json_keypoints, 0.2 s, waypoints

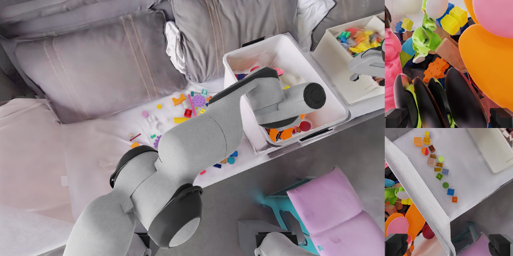R 569 -540 366, 4 -1 -100, -22 -98 0, 78. L 562 -276 192, 37 0 -93, -87 -35 -34, 78. Camera 223 41 849, 35 0 -94, 0 -100 0
{"right": {"points": [564.8, -538.3, 486.0, 579.6, -491.7, 366.0, 558.4, -587.4, 366.3]}, "left": {"points": [517.7, -275.9, 303.5, 519.2, -292.9, 175.0, 604.4, -258.3, 208.8]}}

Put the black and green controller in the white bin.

{"right": {"points": [564.7, -538.4, 486.1, 579.5, -491.7, 366.1, 558.5, -587.4, 366.2]}, "left": {"points": [517.4, -275.7, 304.2, 519.4, -293.1, 175.8, 604.4, -258.3, 209.7]}}
